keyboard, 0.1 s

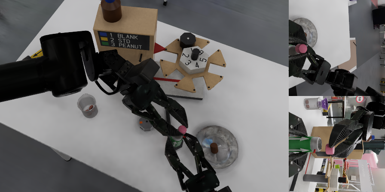R 85 723 225, -42 1 91, 91 -1 42, 32. L 94 656 224, 74 51 -45, -52 0 -85, 21. Camera 826, 0 90 44, 100 0 0

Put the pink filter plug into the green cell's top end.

R> x13 L> a3 s2 e1 x13
